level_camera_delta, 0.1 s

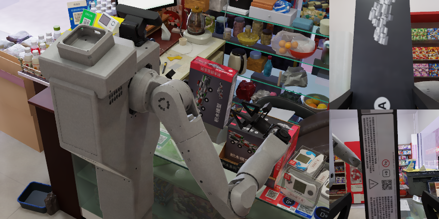R 319 1107 1571, -77 -40 49, 51 5 86, 87. L 130 1069 1677, 75 -50 -44, -51 0 -86, 53. Base. Head 0 55. Camera 1466, 0 58 82, 100 0 0

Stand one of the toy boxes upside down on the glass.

R491500505502498503501 L500498502501500499459 B500500500
